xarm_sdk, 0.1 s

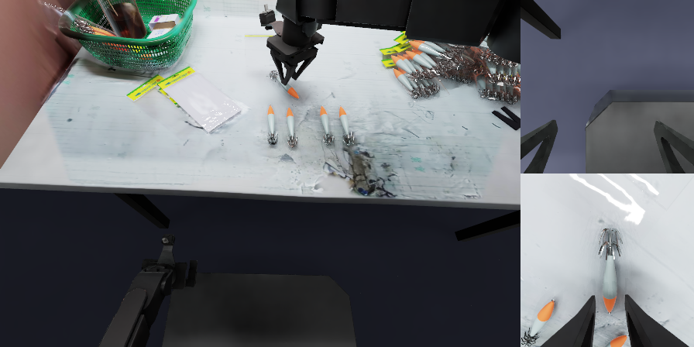R 674 -45 40, -2 1 -100, 63 -78 -2, 29. L 303 255 -346, 35 -1 -94, -1 -100 1, 99. Base. Camera 220 22 400, 48 -1 -88, 2 -100 2
right.set_servo_cartesian([674.4, -45.3, 39.8, -179.0, 0.4, 38.8])
right.set_gripper_position(246)
left.set_servo_cartesian([303.5, 254.8, -346.2, 179.7, -20.2, -0.3])
left.set_gripper_position(845)
base.move(0.0, 0.0, 0.0)

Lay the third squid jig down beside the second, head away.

right.set_servo_cartesian([675.7, -45.0, 39.5, -179.1, 0.3, 38.8])
right.set_gripper_position(255)
left.set_servo_cartesian([303.5, 255.0, -346.2, 179.7, -20.2, -0.2])
